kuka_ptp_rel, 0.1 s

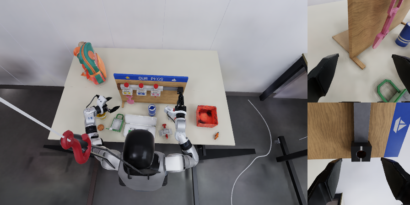R joints -22 -36 12 -32 -66 33 29, 372 -185 217, 100 0 4, -4 0 100, 59. L joints -39 48 10 31 -19 21 -68, 376 220 105, 63 -70 -35, -72 -69 9, 81. Camera -107 -45 1069, 46 1 -89, 4 -100 1

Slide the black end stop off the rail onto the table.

R: PTP_REL {A1 -2.08, A2 0.05, A3 -0.02, A4 2.73, A5 1.01, A6 -0.85, A7 -0.77}
R: GRIP(59.7)
